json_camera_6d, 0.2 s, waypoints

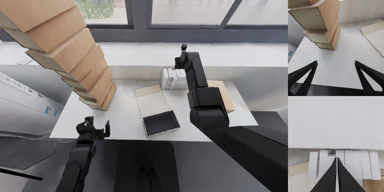R 245 -213 646, 0 -7 100, 100 -2 0, 2. L -250 144 498, -10 -43 90, 99 6 14, 99. Base. Camera 650, 0 -50 -86
{"right": {"position": [0.245, -0.213, 0.646], "rotation": [-0.016, -0.997, -0.072, 1.000, -0.016, 0.001], "gripper": 0.002}, "left": {"position": [-0.250, 0.144, 0.498], "rotation": [0.116, -0.901, -0.417, 0.988, 0.061, 0.142], "gripper": 0.099}, "base": [0.000, 0.000, 0.000]}

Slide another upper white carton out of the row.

{"right": {"position": [0.250, -0.217, 0.661], "rotation": [-0.005, -0.999, -0.054, 1.000, -0.005, 0.001], "gripper": 0.002}, "left": {"position": [-0.250, 0.143, 0.498], "rotation": [0.116, -0.901, -0.418, 0.988, 0.061, 0.142], "gripper": 0.099}, "base": [0.000, 0.000, 0.000]}
